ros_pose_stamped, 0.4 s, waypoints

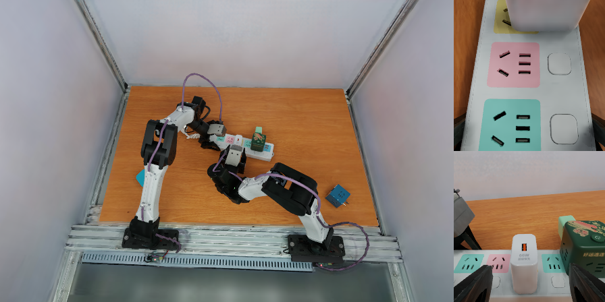R 343 -4 103, 96 -22 -14, -22 -97 2, 55. L 431 71 16, -15 -68 -72, -98 21 0, 78. Camera -137 24 999, 47 1 -88, 4 -100 1
right_pose: {position: {x: 0.3434, y: -0.0035, z: 0.1029}, orientation: {x: 0.752, y: -0.080, z: 0.649, w: 0.081}}
right_gripper: {position: 0.0553}
left_pose: {position: {x: 0.4306, y: 0.0706, z: 0.0164}, orientation: {x: 0.583, y: -0.720, z: 0.237, w: 0.293}}
left_gripper: {position: 0.0777}

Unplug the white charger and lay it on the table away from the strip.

right_pose: {position: {x: 0.3737, y: -0.0033, z: 0.0764}, orientation: {x: 0.754, y: -0.070, z: 0.649, w: 0.073}}
right_gripper: {position: 0.0551}
left_pose: {position: {x: 0.4240, y: 0.0789, z: -0.0059}, orientation: {x: 0.595, y: -0.723, z: 0.205, w: 0.287}}
left_gripper: {position: 0.0614}
